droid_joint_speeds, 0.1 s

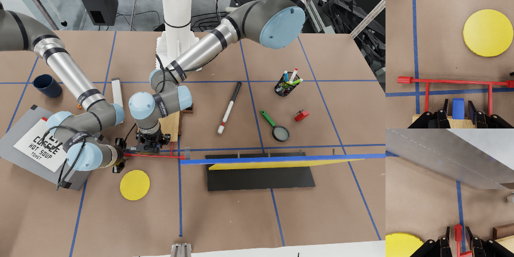R joints 51 -41 55 -83 136 137, 617 -242 28, -29 6 -96, -95 9 29, 36. L joints -33 -170 -31 -112 -108 -62, 579 -110 37, 7 0 -100, -9 -100 0, 45. Camera 849 3 804, -41 7 -91, 6 100 5

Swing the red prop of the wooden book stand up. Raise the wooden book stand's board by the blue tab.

[0.00, 0.00, 0.02, -0.01, 0.00, 0.00, 0.59, 0.00, 0.01, -0.03, 0.02, 0.00, 0.00, 0.48]
